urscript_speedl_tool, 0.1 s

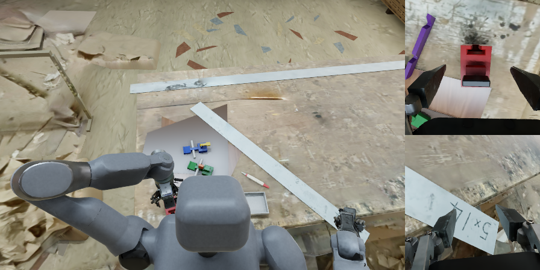R 687 1014 269, 58 65 49, 81 -53 -27, 59. L -123 1006 320, 4 99 -15, -95 -1 -30, 88. Camera 1141, 2 82 57, 100 -2 0

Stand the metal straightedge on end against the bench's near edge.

speedl(in_tool([-0.019, 0.020, 0.010, -0.09, -0.14, 0.03]), a=5) # right
rq_move(82) # right
speedl(in_tool([0.000, 0.000, 0.000, 0.00, 0.00, 0.00]), a=5) # left
rq_move(0) # left
